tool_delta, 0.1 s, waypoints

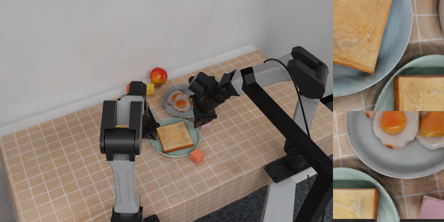R 108 1004 900, -34 86 38, 92 24 30, 0. L -42 1010 848, 20 89 42, 88 -35 31, 0. Camera 1056, 0 72 70, 100 0 0

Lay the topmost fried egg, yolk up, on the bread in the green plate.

R551494487489503498537 L546489463497503501501
